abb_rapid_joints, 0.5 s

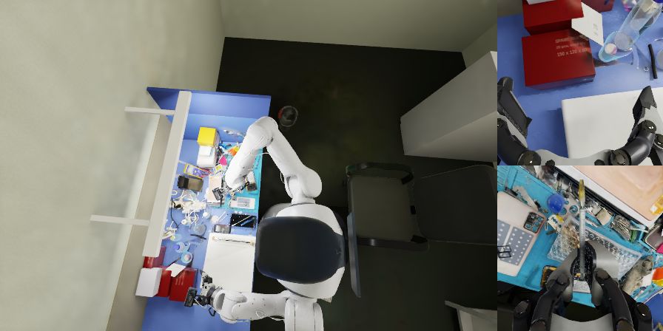R joints -136 50 104 -118 20 19 25, 357 -284 86, 21 0 -98, 57 -81 12, 5. L joints 89 -84 -93 -126 79 -7 -64, 456 244 191, 80 -11 -59, -15 -99 -2, 121. Camera 212 -44 1329, 3 -30 -95, -100 -9 -1
T_ROB_R: MoveAbsJ [-135.6,49.8,104.4,-117.5,19.7,19.0,25.2], vmax, fine, tool0;
T_ROB_R: g_MoveTo 4.9;
T_ROB_L: MoveAbsJ [88.9,-84.3,-92.8,-126.3,78.9,-6.8,-64.4], vmax, fine, tool0;
T_ROB_L: g_MoveTo 120.6;

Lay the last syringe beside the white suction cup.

T_ROB_R: MoveAbsJ [-144.6,59.3,114.7,-109.8,22.1,13.8,26.6], vmax, fine, tool0;
T_ROB_R: g_MoveTo 0.0;
